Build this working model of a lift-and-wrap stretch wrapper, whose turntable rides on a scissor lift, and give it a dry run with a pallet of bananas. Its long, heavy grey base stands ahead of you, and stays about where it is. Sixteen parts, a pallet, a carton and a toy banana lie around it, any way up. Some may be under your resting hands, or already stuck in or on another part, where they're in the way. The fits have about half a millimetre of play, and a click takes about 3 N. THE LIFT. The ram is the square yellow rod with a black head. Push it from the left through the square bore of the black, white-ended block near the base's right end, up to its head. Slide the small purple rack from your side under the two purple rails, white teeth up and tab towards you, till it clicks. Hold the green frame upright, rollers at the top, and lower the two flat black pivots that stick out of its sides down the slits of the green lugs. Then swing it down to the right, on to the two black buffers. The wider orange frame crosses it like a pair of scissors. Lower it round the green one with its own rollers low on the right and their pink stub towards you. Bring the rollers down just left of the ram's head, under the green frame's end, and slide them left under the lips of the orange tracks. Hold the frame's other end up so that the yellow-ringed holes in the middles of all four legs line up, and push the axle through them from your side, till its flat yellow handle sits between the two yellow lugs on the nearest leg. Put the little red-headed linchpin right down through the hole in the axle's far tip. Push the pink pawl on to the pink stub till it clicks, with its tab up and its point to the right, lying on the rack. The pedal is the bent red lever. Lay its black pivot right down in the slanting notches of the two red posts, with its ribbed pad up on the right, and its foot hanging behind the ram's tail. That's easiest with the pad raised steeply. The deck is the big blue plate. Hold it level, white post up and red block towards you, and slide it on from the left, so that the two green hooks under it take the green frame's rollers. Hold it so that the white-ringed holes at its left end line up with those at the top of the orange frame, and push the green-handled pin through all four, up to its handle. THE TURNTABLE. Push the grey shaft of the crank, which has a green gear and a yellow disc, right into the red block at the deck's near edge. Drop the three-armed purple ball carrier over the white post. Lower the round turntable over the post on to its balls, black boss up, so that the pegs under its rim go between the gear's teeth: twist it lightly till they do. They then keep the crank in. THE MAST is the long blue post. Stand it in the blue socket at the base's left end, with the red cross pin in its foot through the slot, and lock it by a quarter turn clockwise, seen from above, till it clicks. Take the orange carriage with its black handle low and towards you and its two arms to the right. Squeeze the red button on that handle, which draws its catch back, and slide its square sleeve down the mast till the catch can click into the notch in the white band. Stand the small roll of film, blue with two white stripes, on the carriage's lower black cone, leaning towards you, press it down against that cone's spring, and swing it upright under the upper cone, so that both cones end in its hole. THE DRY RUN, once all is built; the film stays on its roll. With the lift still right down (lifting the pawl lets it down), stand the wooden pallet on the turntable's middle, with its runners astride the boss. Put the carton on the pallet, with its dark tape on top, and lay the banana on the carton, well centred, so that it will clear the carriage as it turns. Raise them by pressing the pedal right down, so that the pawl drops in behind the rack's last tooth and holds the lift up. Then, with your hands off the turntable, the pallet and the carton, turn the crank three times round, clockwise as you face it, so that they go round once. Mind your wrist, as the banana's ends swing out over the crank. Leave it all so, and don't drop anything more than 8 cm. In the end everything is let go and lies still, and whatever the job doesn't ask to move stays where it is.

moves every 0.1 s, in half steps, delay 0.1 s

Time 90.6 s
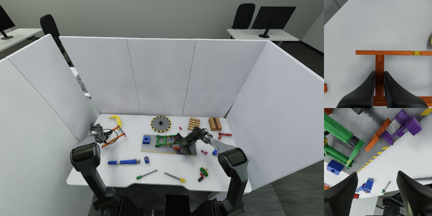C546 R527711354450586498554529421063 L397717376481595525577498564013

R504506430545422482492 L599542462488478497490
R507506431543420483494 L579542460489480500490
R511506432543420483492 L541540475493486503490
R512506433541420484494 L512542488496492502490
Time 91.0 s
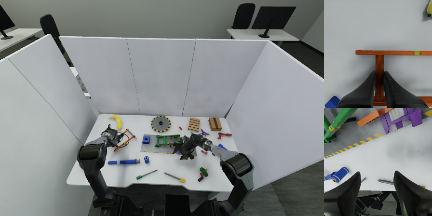C546 R527712342458591497583537458053 L415724370481597517570501572013

R515508436541418484492 L496536500
R516508438541418484494 L489530505
R517508440540418487492 L490516507
R519506444538416487494 L487504506
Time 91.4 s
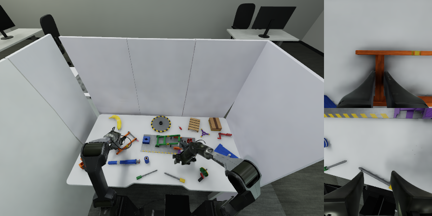C546 R529712331466594499594534504043 L417730369481597516568502573013

R519506445538416487495 L488498503
R520508447538416487500 L488498503
R523508448538416487500 L488498503
R524508452536416488500 L487498501
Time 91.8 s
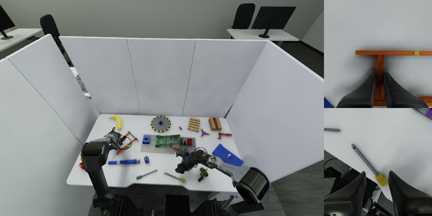C546 R532713321472596502583523550037 L417730369481597516568502573013

R523508454535416491500 L490498502
R522508457533418492500 L490498502
R518508466527432492500 L494498501
R514506476524446494500 L496498502
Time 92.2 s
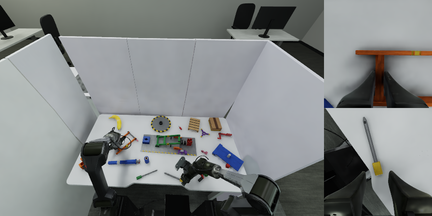C546 R536715312476597506551508586037 L416730369480597516568502573013

R507502490516466497500
R504500498511482500500
R501500502507490501500
R499500503505494502500
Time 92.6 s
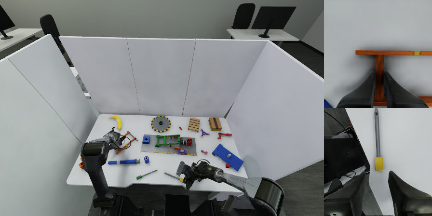C546 R537715310476597507540503591037 L415730369480597516568502573013

R499500503504494500500
R499500503504496500500
hold
hold
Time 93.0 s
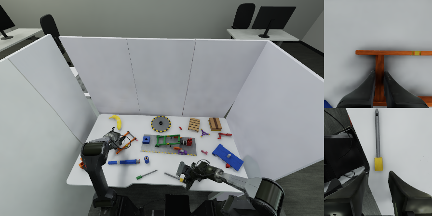C546 R537715311476597508539502592037 L415730369480597516568502573013

L500500500500500500514
L500500500500500500514
L500500500500500500511
hold
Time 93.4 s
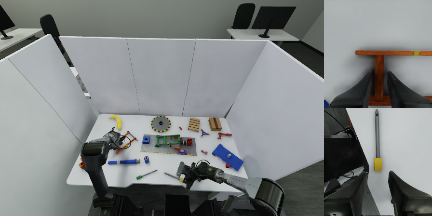C546 R537715311476597509538501592037 L415730370480597517568501573025

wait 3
L506474495
L513448490
L516430486
L520426487
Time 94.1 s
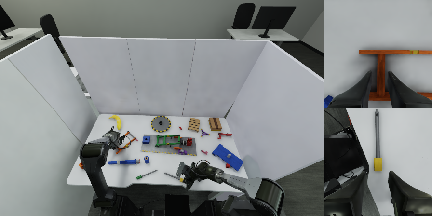C546 R537715311476597509538501592037 L415724369479596516568503573026

L518452492
L513476494
L510492498
L508496499
